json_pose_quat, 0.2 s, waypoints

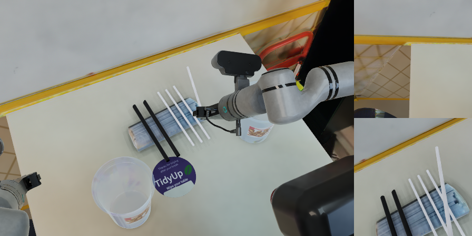R 436 -36 172, 49 13 -86, -27 -92 -29, 5. L 396 394 267, 57 2 -82, 3 -100 0, 19. Camera 7 233 973, 48 -22 -85, -41 -91 0
{"right": {"position": [0.436, -0.036, 0.172], "rotation": [0.111, -0.949, 0.169, -0.240], "gripper": 0.005}, "left": {"position": [0.396, 0.394, 0.267], "rotation": [0.004, -0.954, -0.013, -0.301], "gripper": 0.019}}

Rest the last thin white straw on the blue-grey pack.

{"right": {"position": [0.433, 0.007, 0.096], "rotation": [0.030, -0.948, -0.018, -0.317], "gripper": 0.002}, "left": {"rotation": [0.005, -0.954, -0.013, -0.301], "gripper": 0.020}}
